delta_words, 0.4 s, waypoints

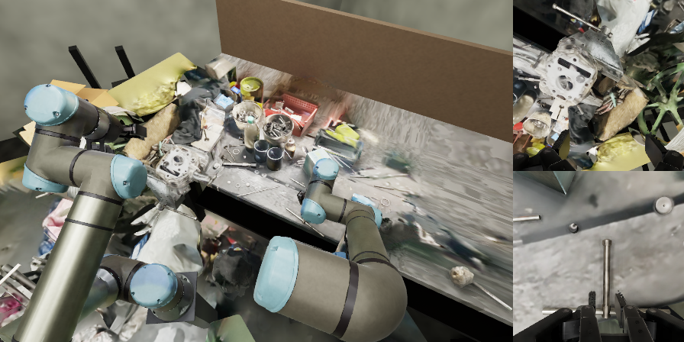R 213 997 460, 0 100 0, 75 0 -66, 25. L -379 608 521, -2 87 50, -100 1 -5, 87. Camera 1047, 0 83 55, 100 0 0

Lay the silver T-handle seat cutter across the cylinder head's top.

R down 35 near 5 tipaway 0 open 1
